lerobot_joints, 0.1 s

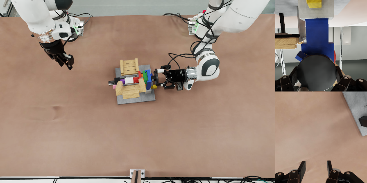R joints -15 -20 38 -135 7 126 -138, 456 -340 303, 16 -6 -99, 40 92 1, 48. L joints -11 30 -9 -130 -111 102 -16, 467 116 170, 11 -99 -1, 99 10 2, 77. Camera 827 30 932, -34 -2 -94, 0 100 -2
{"right_j1.pos": -15.1, "right_j2.pos": -20.0, "right_j3.pos": 37.8, "right_j4.pos": -135.1, "right_j5.pos": 6.6, "right_j6.pos": 126.4, "right_j7.pos": -137.6, "right_grip.pos": 54, "left_j1.pos": -10.8, "left_j2.pos": 30.3, "left_j3.pos": -8.9, "left_j4.pos": -130.2, "left_j5.pos": -110.8, "left_j6.pos": 102.0, "left_j7.pos": -15.8, "left_grip.pos": 86}

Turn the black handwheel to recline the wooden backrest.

{"right_j1.pos": -15.1, "right_j2.pos": -20.0, "right_j3.pos": 37.8, "right_j4.pos": -135.1, "right_j5.pos": 6.6, "right_j6.pos": 126.4, "right_j7.pos": -137.6, "right_grip.pos": 54, "left_j1.pos": -10.3, "left_j2.pos": 30.6, "left_j3.pos": -9.4, "left_j4.pos": -130.1, "left_j5.pos": -110.7, "left_j6.pos": 101.8, "left_j7.pos": -25.1, "left_grip.pos": 40}
